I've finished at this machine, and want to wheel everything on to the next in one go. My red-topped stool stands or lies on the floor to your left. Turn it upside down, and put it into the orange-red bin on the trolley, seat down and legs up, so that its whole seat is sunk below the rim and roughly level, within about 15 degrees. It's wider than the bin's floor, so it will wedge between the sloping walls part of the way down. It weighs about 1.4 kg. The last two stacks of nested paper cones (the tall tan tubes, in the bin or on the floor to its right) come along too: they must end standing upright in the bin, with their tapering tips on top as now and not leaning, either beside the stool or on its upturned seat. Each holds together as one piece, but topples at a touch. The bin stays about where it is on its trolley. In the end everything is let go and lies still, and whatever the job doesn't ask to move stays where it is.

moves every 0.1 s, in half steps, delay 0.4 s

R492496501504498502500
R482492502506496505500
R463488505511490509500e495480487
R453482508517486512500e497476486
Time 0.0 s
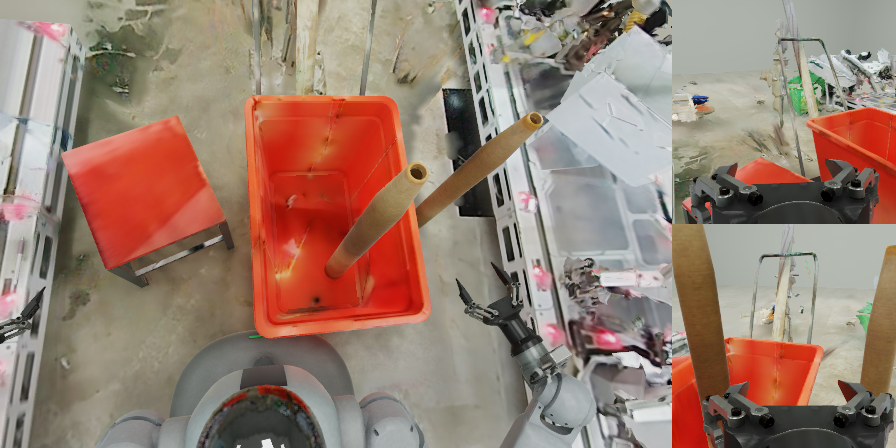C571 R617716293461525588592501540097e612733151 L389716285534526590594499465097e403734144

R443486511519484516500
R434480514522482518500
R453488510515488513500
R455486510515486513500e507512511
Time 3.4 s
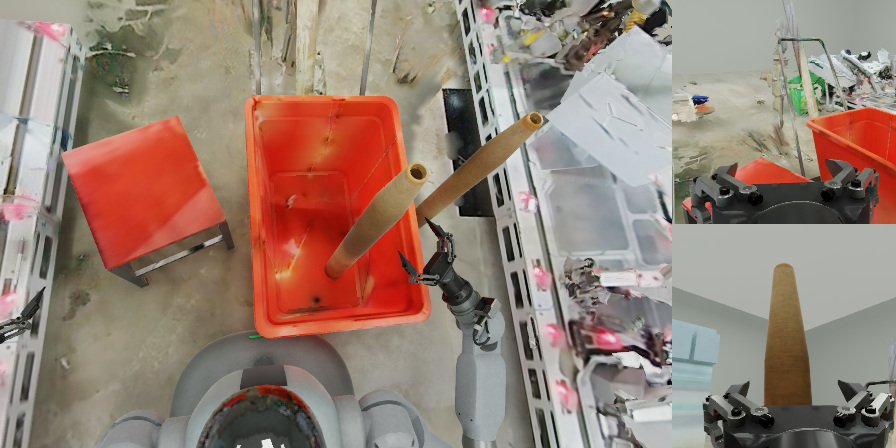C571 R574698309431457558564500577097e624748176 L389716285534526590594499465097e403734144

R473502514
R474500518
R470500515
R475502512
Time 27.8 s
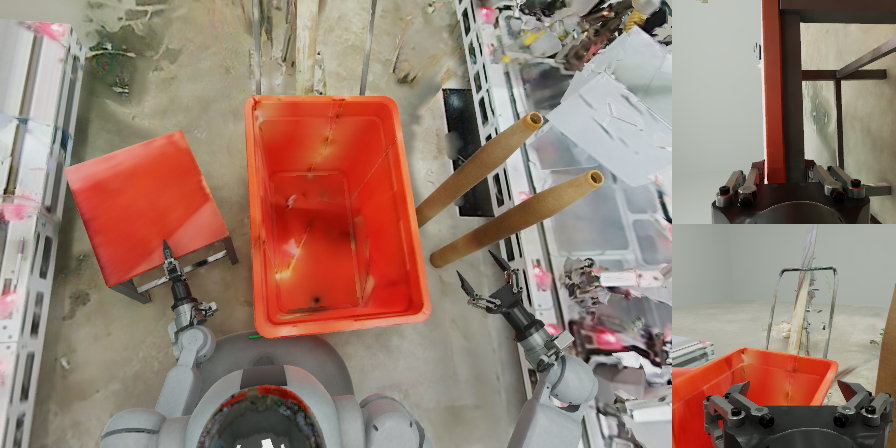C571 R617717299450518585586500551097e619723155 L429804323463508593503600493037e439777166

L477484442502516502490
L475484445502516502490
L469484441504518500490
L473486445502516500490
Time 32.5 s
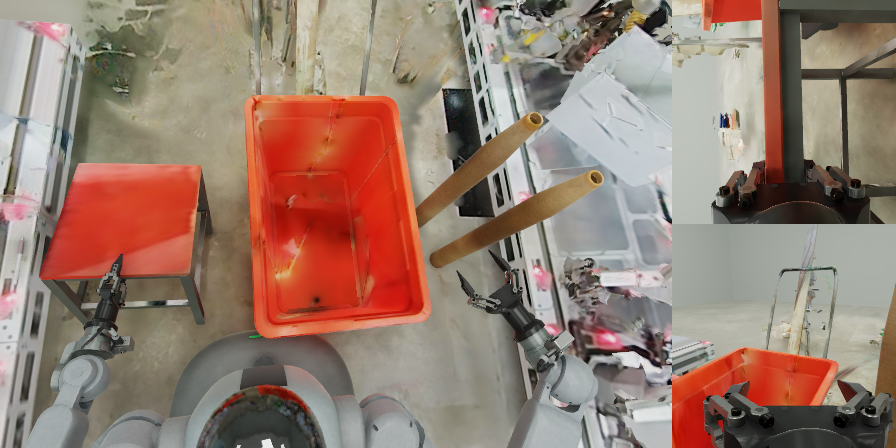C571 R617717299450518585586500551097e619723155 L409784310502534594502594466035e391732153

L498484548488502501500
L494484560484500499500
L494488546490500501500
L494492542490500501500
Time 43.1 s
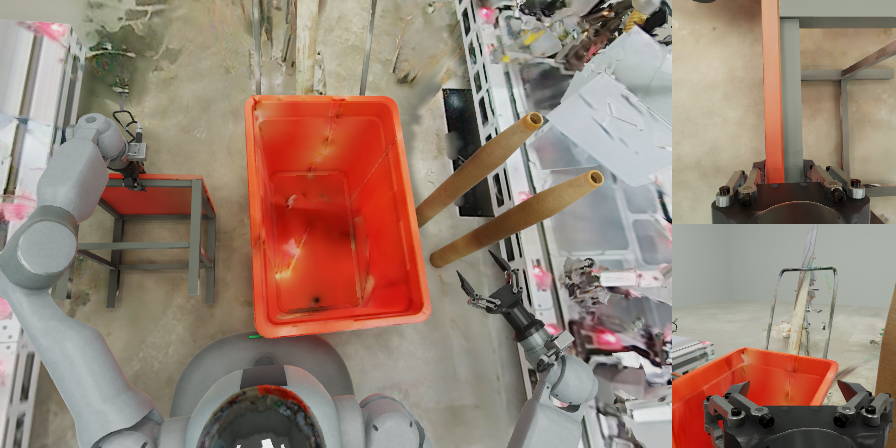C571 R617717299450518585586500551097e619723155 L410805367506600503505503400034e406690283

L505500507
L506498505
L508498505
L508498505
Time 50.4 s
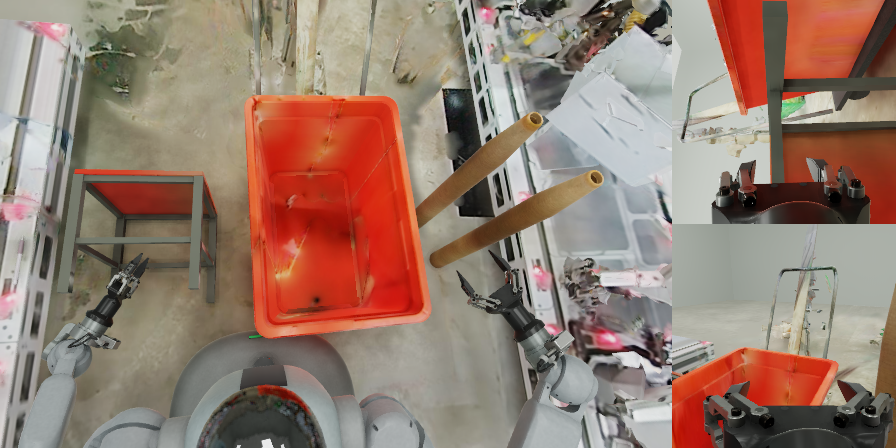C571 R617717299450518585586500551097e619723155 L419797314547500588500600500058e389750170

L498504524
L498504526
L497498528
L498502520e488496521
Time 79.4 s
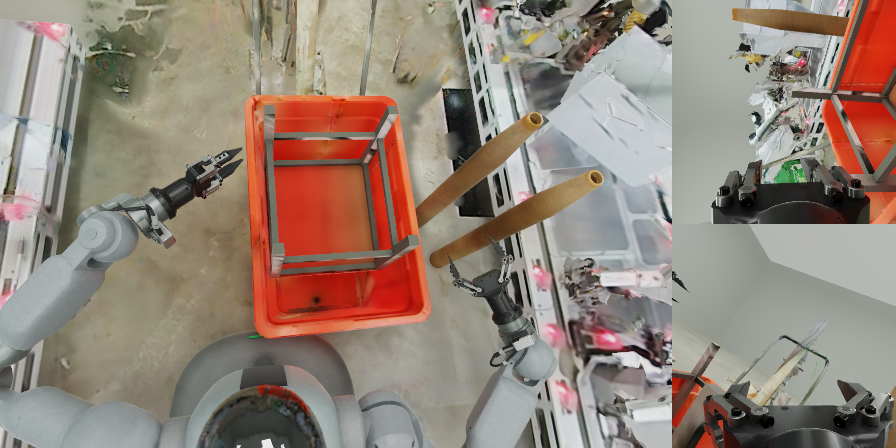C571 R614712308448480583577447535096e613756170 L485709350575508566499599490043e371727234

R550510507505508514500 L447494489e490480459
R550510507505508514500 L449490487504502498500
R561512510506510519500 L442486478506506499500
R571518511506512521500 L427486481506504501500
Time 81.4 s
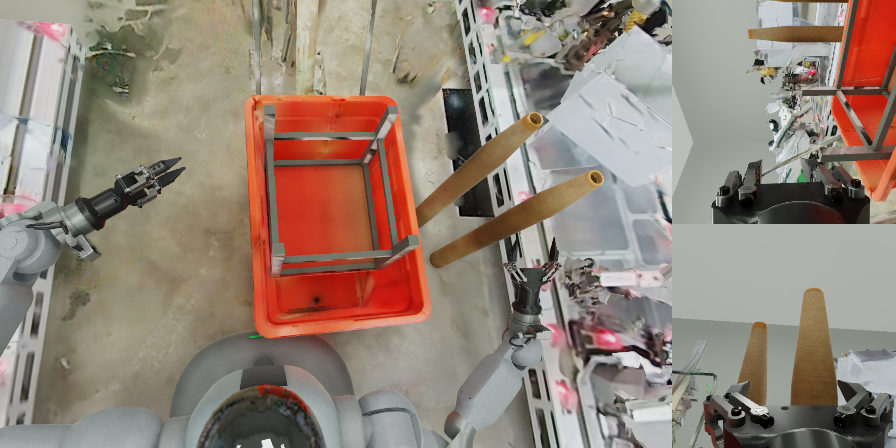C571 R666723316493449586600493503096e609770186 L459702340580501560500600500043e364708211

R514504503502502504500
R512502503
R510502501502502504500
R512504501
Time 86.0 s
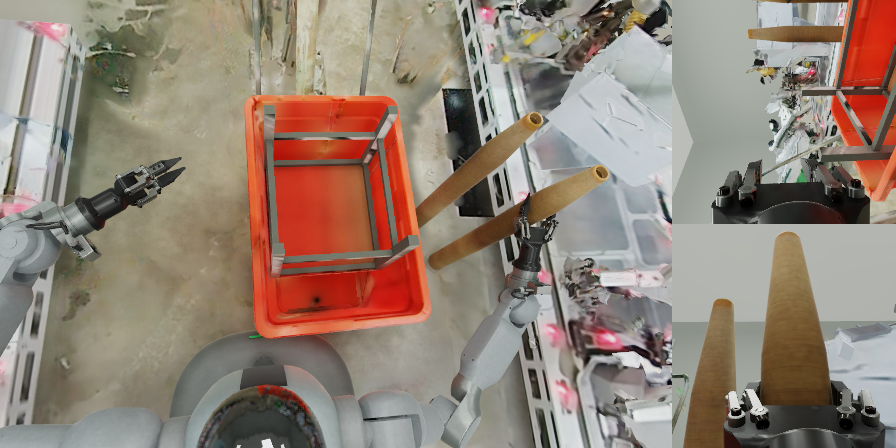C571 R673719344501450587600503500067e617768207 L459702340580501560499600500043e364708211

R452362494507488495490
R453364492507488495490
R453362492508488497490
R453362492508488497490
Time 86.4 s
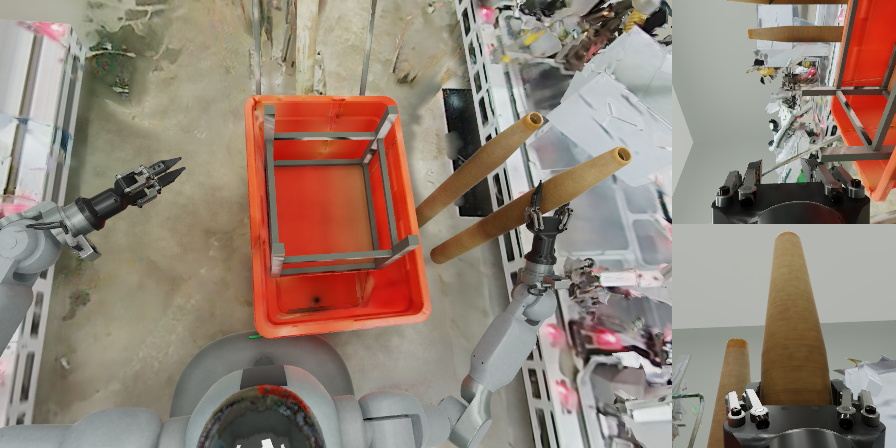C571 R666699344495450586600503507067e622764207 L459702340580501560499600500043e364708211

R453366492506488497490
R455366490506488497490
R453366490506488497490
R453366490506490497490
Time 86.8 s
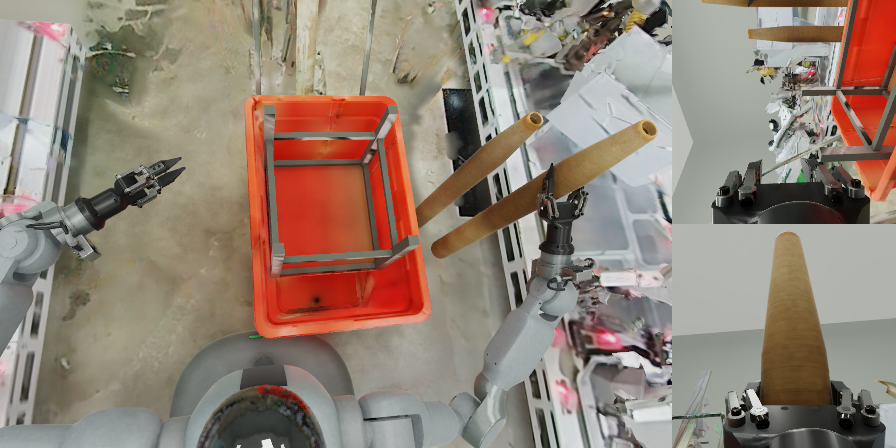C571 R657677345487450586599503516067e628757210 L459702340580501560499600500043e364708211

R451368489506488497490
R451370491506488497490
R457374492506490497490
R458376494506490497490
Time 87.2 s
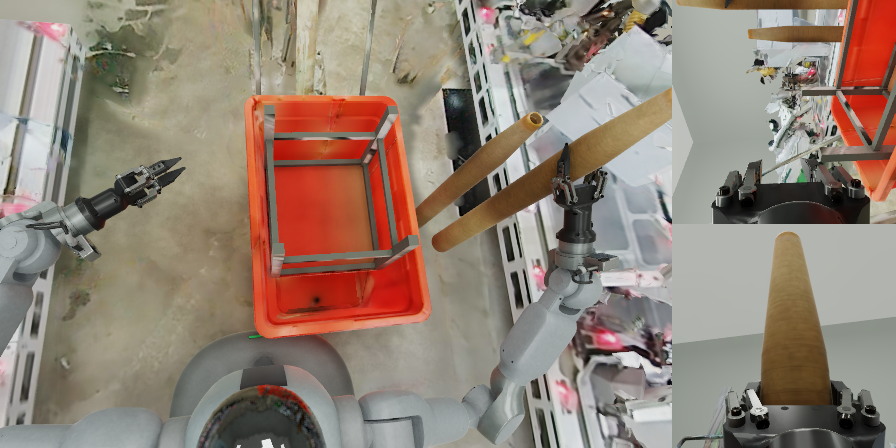C571 R649656346480450584597503525067e634747215 L459702340580501560499600500043e364708211

R458376494504488496490
R460378494504490496490
R463378492504490498490
R463378492504490498490
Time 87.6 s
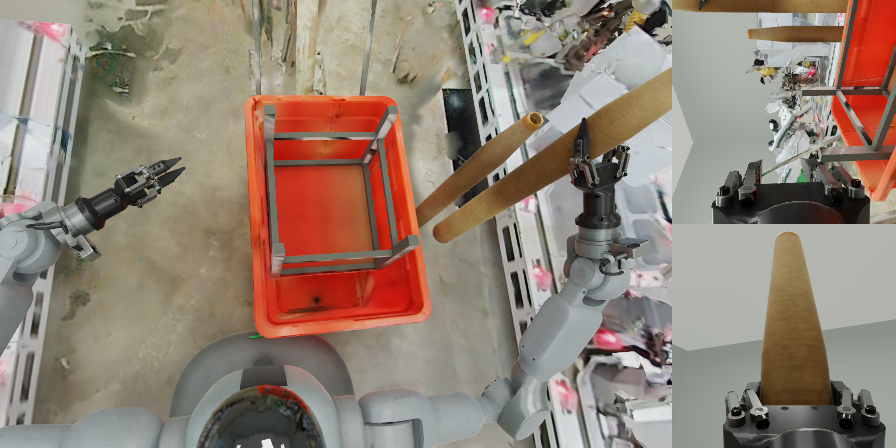C571 R639634346472449581594502533067e641732219 L459702340580501560499600500043e364708211

R463374492504492496490
R467386493504494496490
R471402493504494498490
R482428494504496498490
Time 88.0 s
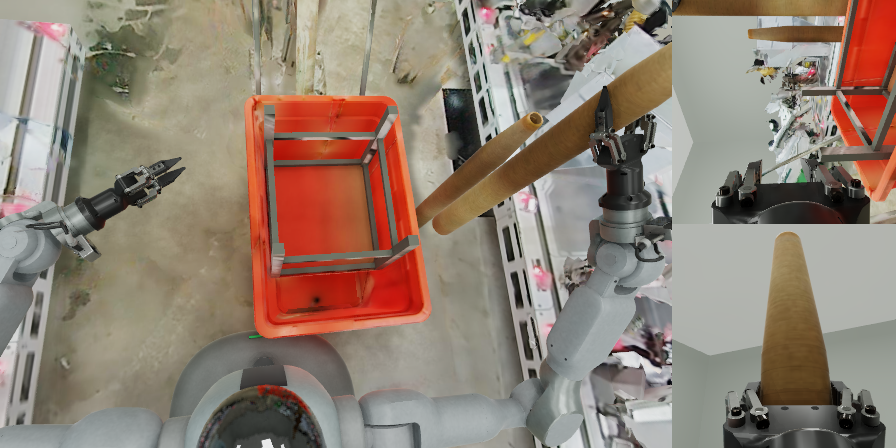C571 R630613346465449578590502543067e645711219 L459702340580501560499600500043e364708211

R491442491506498499490
R501458488506500501490
R505470486506500501490
R507476487
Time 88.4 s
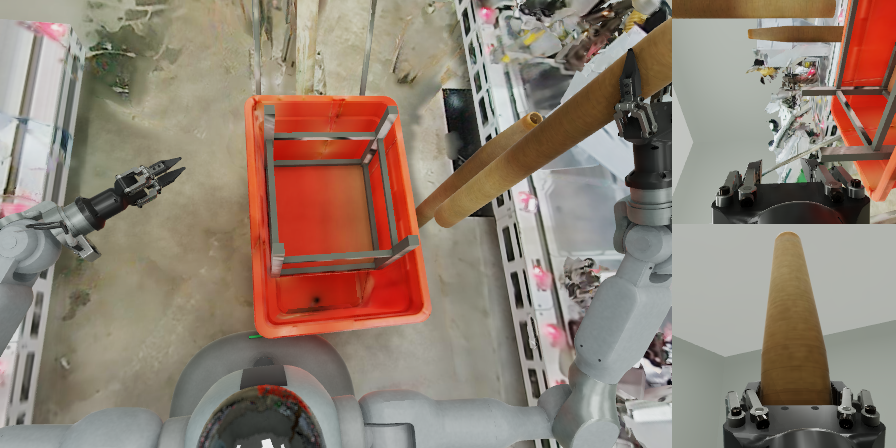C571 R622595347459449576588502548067e645690218 L459702340580501560499600500043e364708211

R507478487
R505478486
R503478486
R503482488
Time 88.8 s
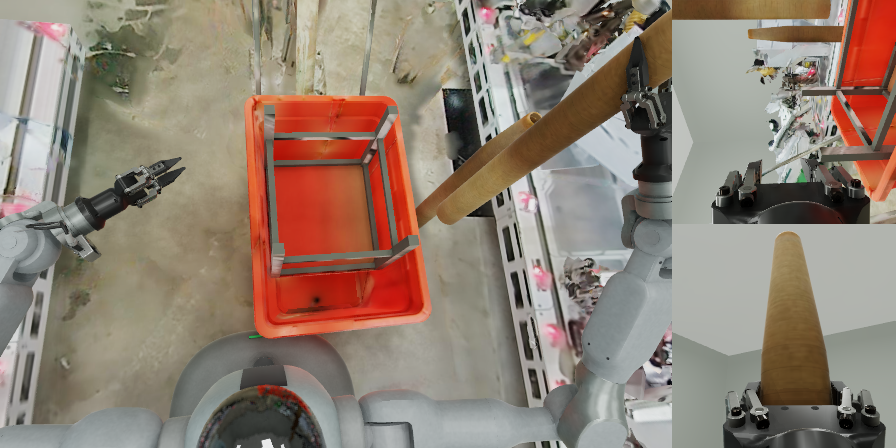C571 R621592347458450575587501549067e644685219 L459702340580501560499600500043e364708211

R503488492
R503492494
R500494496
R500496498
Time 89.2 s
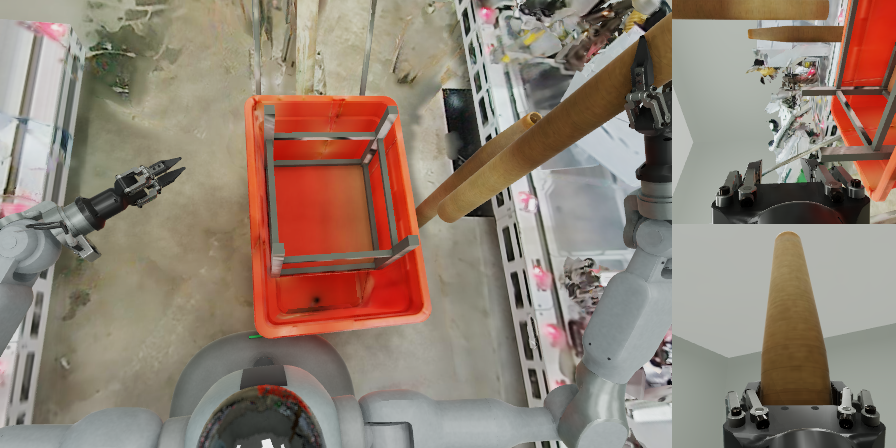C571 R622590346458449575587501549067e644685219 L459702340580501560499600500043e364708211

hold
hold
hold
hold
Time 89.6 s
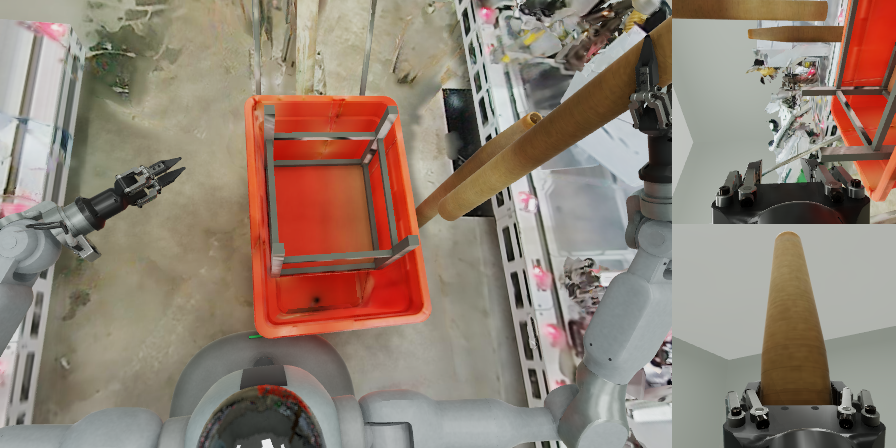C571 R622589346458448574587500549067e644685219 L459702340580501560499600500043e364708211

R484500501
R470500503500496500490
R443502503500490500490
R431504508500490498490
R421506511498490498490
R419504508498490498490
R425504507498490498490
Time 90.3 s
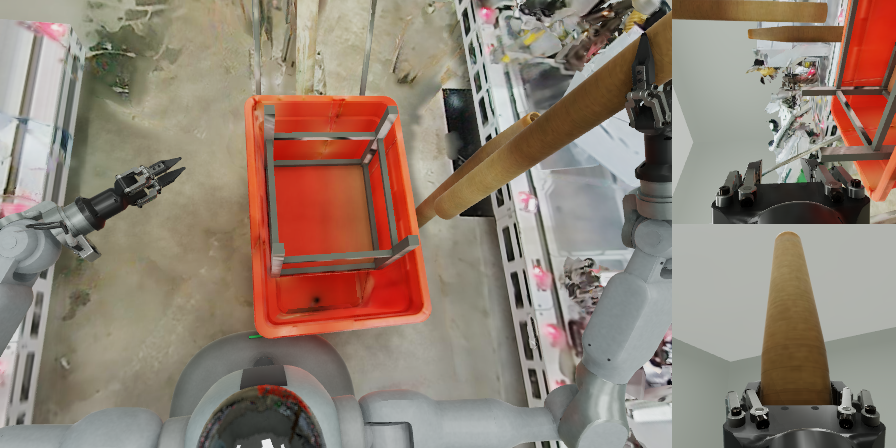C571 R619588345457447573586501550067e644684219 L459702340580501560499600500043e364708211

R427506509500490498490
R427506509500490500490
R423506509498488500490
R443504507498492498490
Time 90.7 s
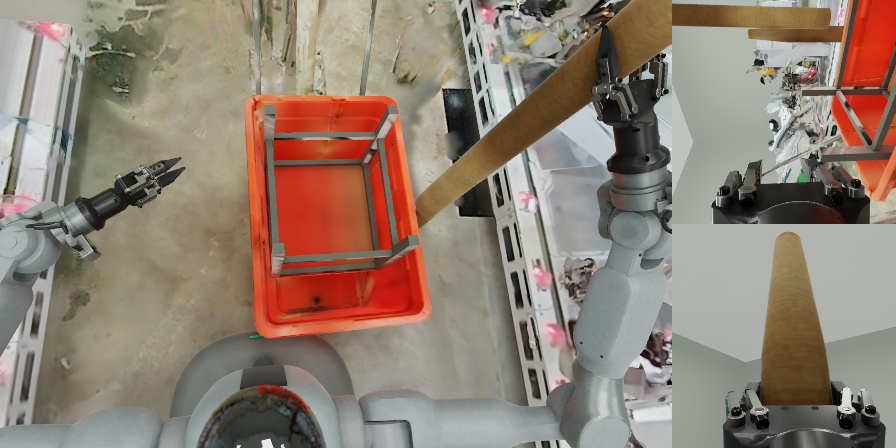C571 R604588346452447570582500557067e643681220 L459702340580501560499600500043e364708211

R445504507498492498490
R437504508500492500490
R423506509500490498490
R443506507498492498490
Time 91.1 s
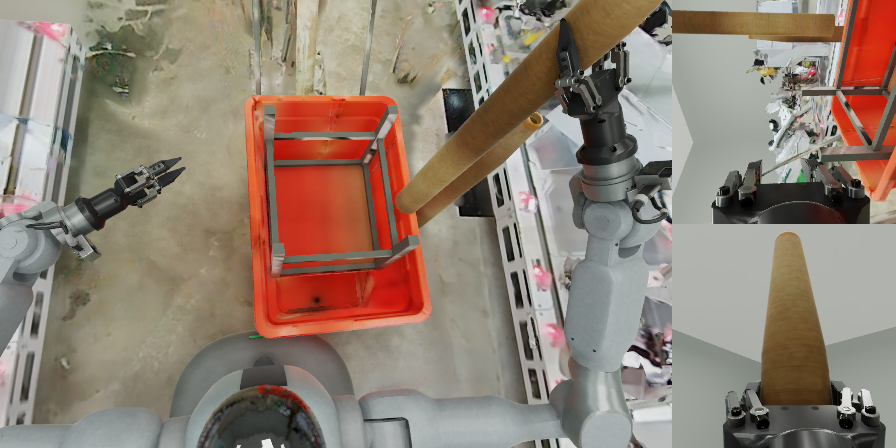C571 R590589348447447566578500562067e641677222 L459702340580501560499600500043e364708211

R445504507498492498490
R437504508500490500490
R421506509500490498490e487480527
R443506505498492498490
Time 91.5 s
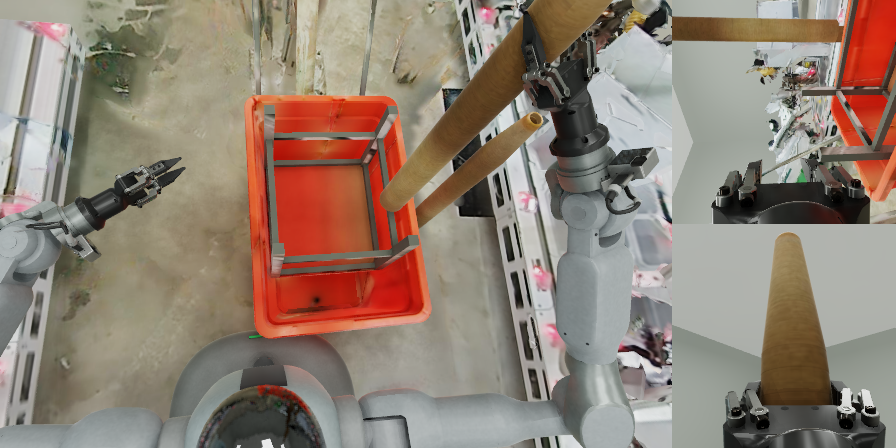C571 R578589349443447563574500567067e640673224 L459702340580501560499600500043e364708211

R447502503498492500490
R441500507500492500490
R425506509500490498490
R447506507498492500490
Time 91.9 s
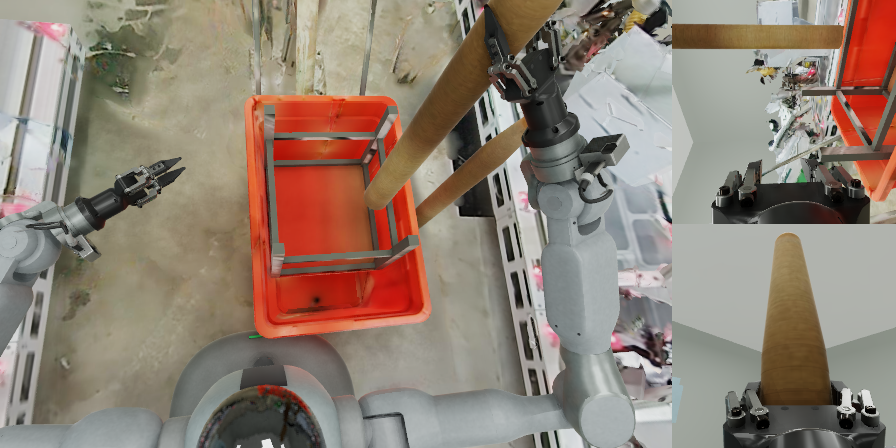C571 R565589350439448559570499572067e637669228 L459702340580501560499600500043e364708211

R449510507498492500490
R441512509500492500490
R427516509500490498490
R447514505500492498490
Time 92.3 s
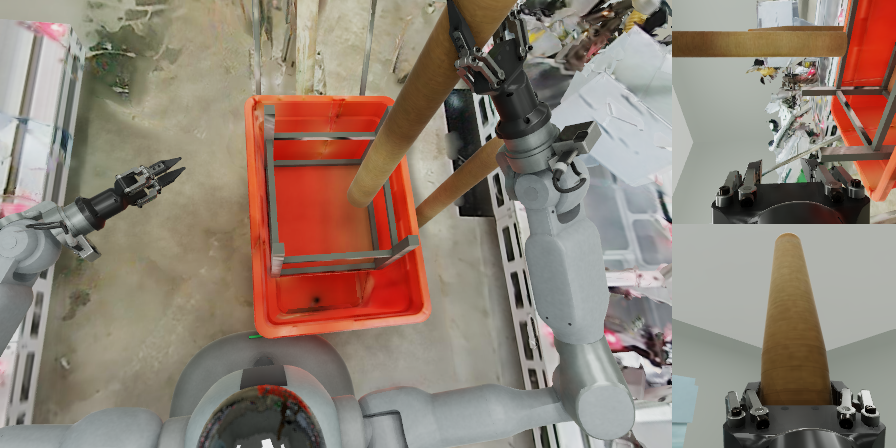C571 R553589351435448555565499576067e634664232 L459702340580501560499600500043e364708211

R453522506500494500490e492500523
R449532507498492500490
R435542508498490498490
R457528504500494500490
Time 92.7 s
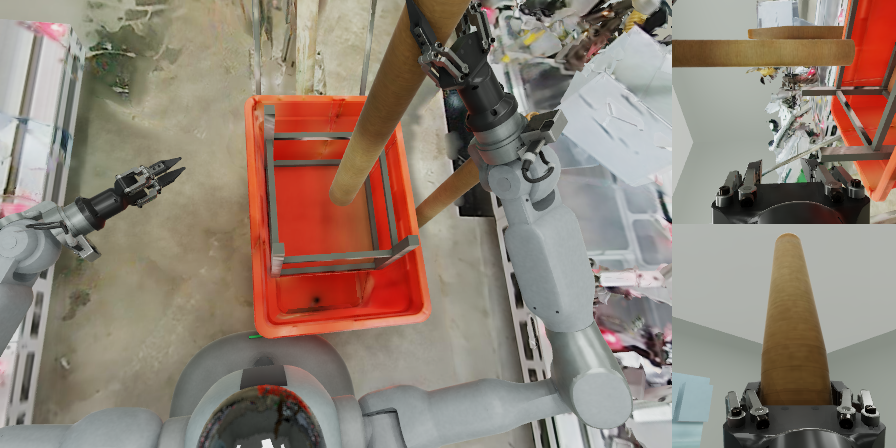C571 R541590352432448551560499580067e631661237 L459702340580501560499600500043e364708211

R471538505500496500490
R473556506498496500490
R469572507498496500490
R479556508
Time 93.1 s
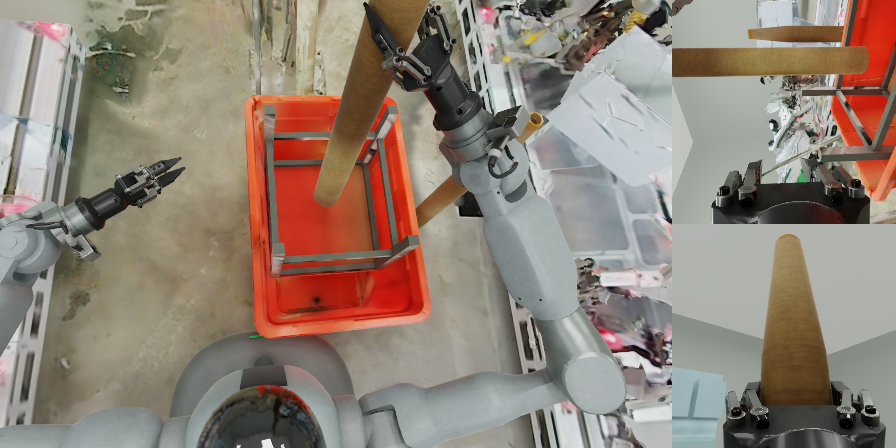C571 R530596352429448547556499583067e629660241 L459702340580501560499600500043e364708211

R491556507
R497566506498500500490
R495584508e515536511
R501562510e513530511
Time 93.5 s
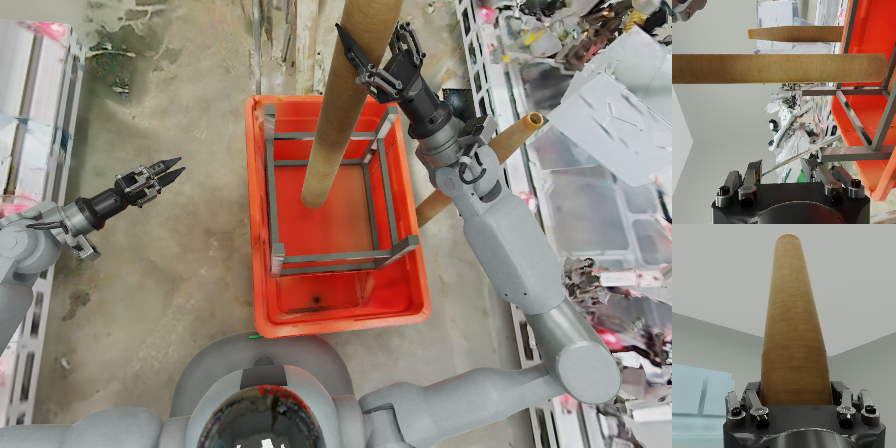C571 R524605352427448545553499585067e628661244 L459702340580501560499600500043e364708211

R506552503
R508556499
R506580505
R507566509
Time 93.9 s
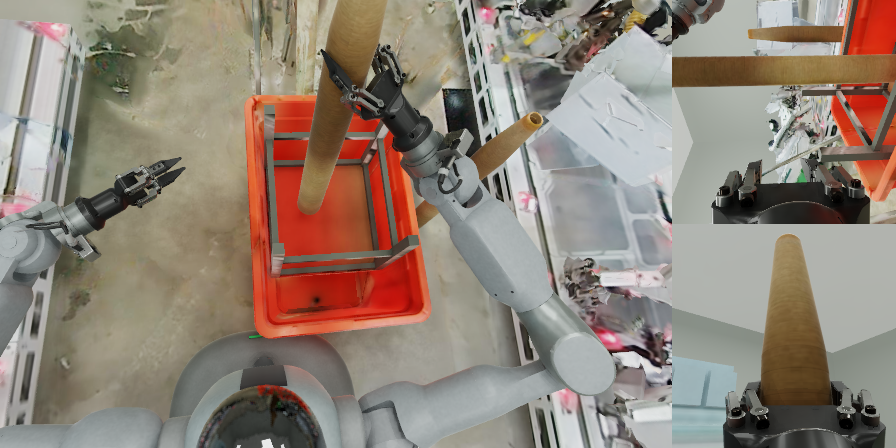C571 R521618353426449545552499585067e630664246 L459702340580501560499600500043e364708211

R508558505
R508556501e511536507
R506564505e513540509
R508550503
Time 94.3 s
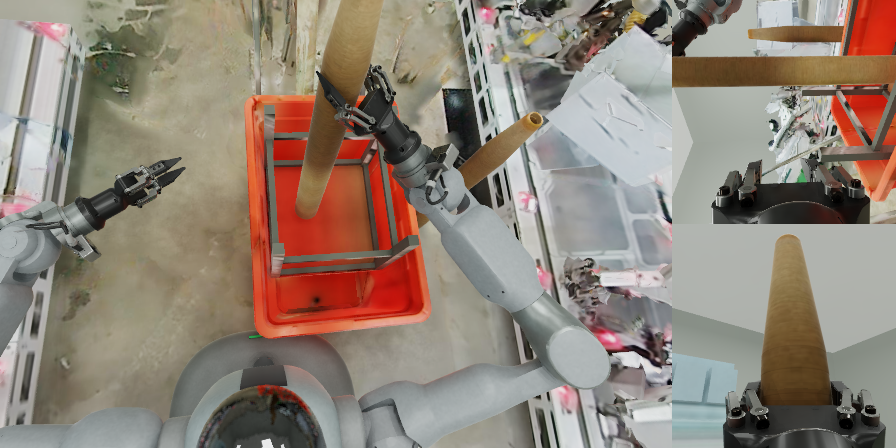C571 R521629353427448544552499585067e631669247 L459702340580501560499600500043e364708211

R506530499
R504528500
R506528503
R506526503e508526503
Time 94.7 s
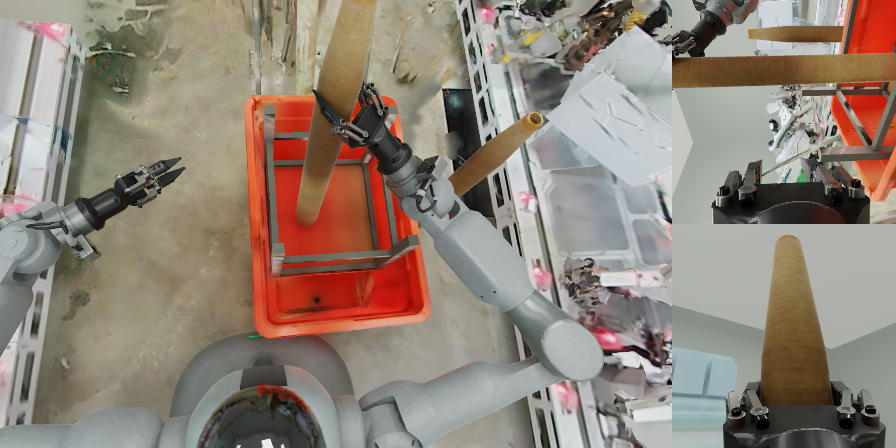C571 R521641354427449545552500585067e633674249 L459702340580501560499600500043e364708211

R506522503e510530503
R506514501
R506508499
R506512499
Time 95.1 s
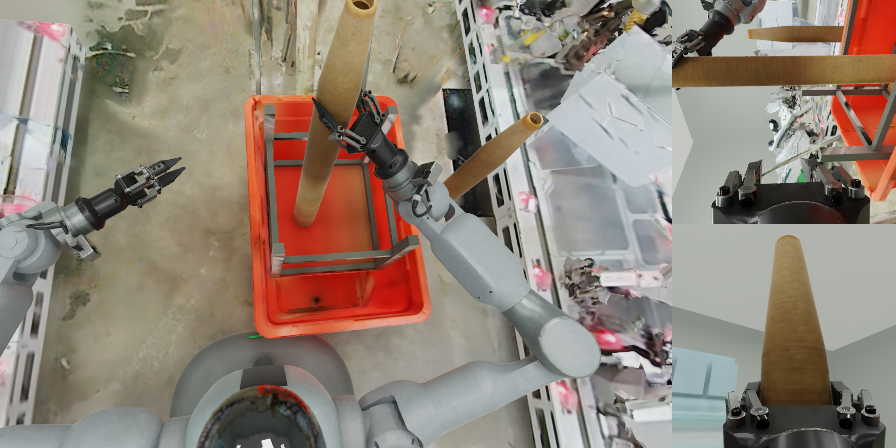C571 R521645353427448544552499585067e633676249 L459702340580501560499600500043e364708211

R504514500
R504514500e506522503
R504512500e506520501
R504510502
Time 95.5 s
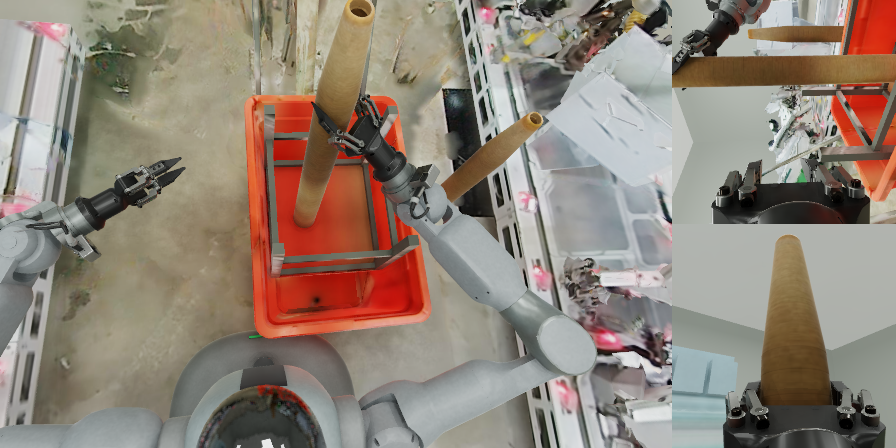C571 R522648353427448545552500585067e634679250 L459702340580501560499600500043e364708211

R502510502
R502510502
R502510502
R502510502
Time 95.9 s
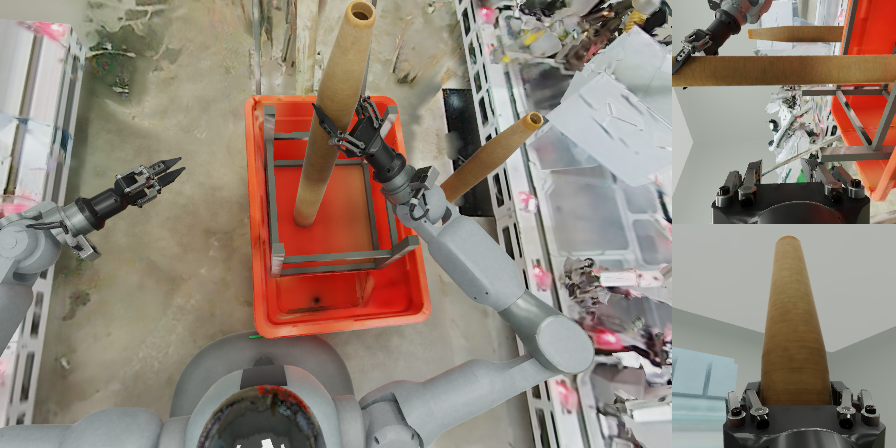C571 R522648353427447544552499585067e635681250 L459702340580501560499600500043e364708211

R500510502
R500508502
R500508502
R500508502
R498506502
R498506502
R498506502
R498506502
R500506502
R500504502
R498504500
R500504500
R500504502
R500504502
R500504500
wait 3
R500504502500498500531
R500504502500498500531
R500500502500500500527
R500484496502500502510
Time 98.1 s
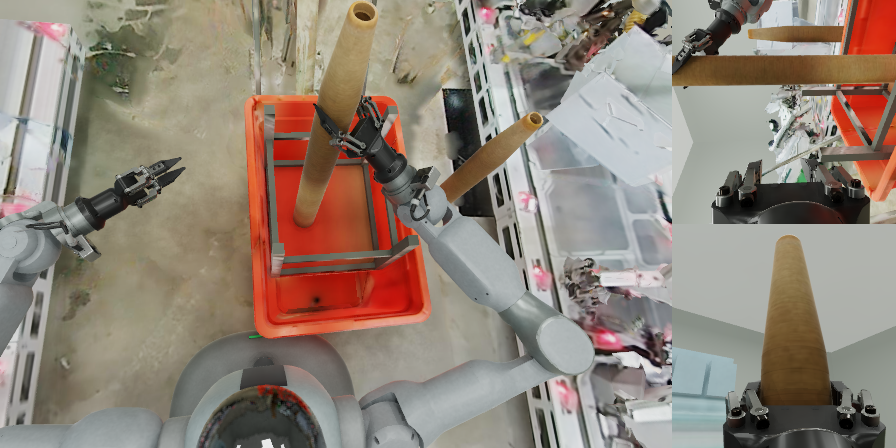C571 R522648353428448545553499585067e635681250 L459702340580501560499600500043e364708211

R500486496
R500492496
R500496498
hold
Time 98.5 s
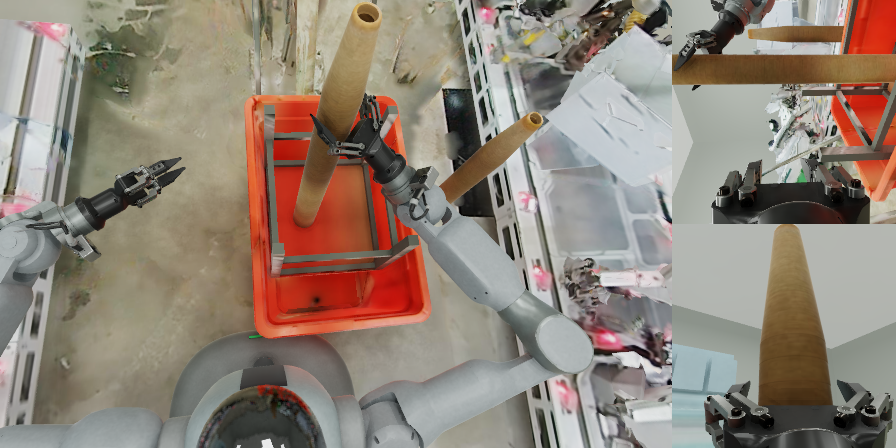C571 R522650354427449545552500585096e635682250 L459702340580501560499600500043e364708211

R517498488
R536498477
R557500469
R565504466
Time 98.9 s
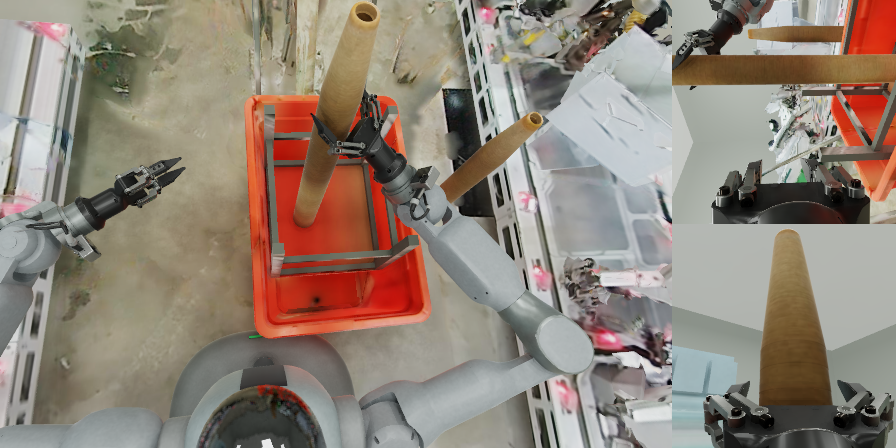C571 R522649353427448545552500585097e636682249 L459702340580501560499600500043e364708211

R557502471
R557506473500504500500
R561512470500506500500
R571514470500508502500
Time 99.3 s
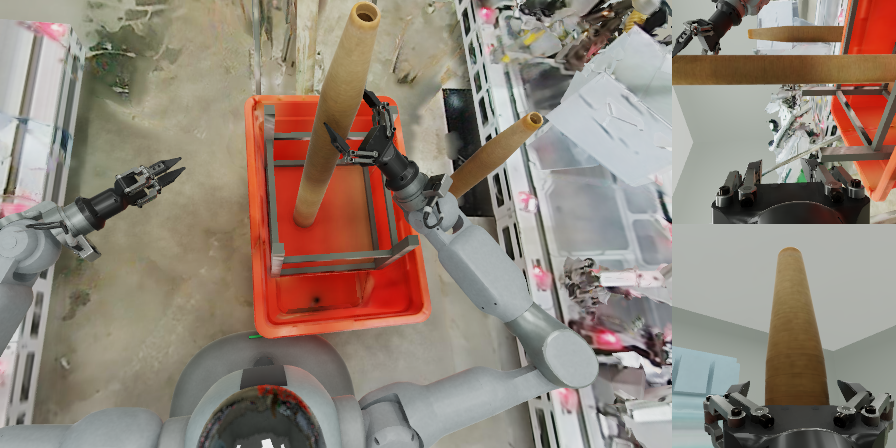C571 R529649348427448544552499586097e639686243 L459702340580501560499600500043e364708211

R546510480
R545520486498512500500
R552534485498520498500
R568538484498524502500
